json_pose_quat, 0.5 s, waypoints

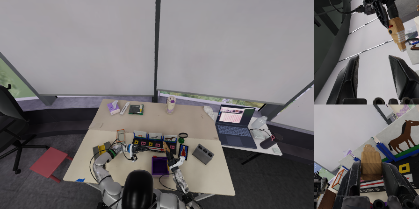R 295 -140 151, 92 39 1, 28 -65 -70, 26. L 288 14 182, -1 -98 18, 50 -16 -85, 40. Camera -56 -62 1019, 67 3 -74, 8 -100 3
{"right": {"position": [0.295, -0.140, 0.151], "rotation": [0.395, -0.692, 0.131, -0.589], "gripper": 0.026}, "left": {"position": [0.288, 0.014, 0.182], "rotation": [0.193, 0.170, 0.618, -0.743], "gripper": 0.040}}

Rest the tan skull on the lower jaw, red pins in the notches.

{"right": {"position": [0.320, -0.232, 0.113], "rotation": [0.073, -0.773, 0.095, -0.623], "gripper": 0.000}, "left": {"position": [0.288, 0.014, 0.181], "rotation": [0.192, 0.169, 0.620, -0.742]}}
